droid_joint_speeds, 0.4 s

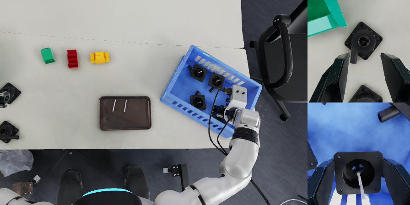R joints -70 -81 73 47 87 60 20, 270 -397 52, 28 -5 -96, -27 -96 -3, 53. L joints -60 67 -26 27 -52 76 -14, 337 305 71, 41 -2 -91, -6 -100 0, 39. Camera 141 3 860, 20 -19 -96, -6 -98 18

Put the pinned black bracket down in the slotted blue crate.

[0.04, 0.00, -0.04, -0.02, 0.02, -0.01, -0.04, 0.86, 0.00, 0.00, 0.00, 0.00, 0.00, 0.00, 0.01, 0.51]
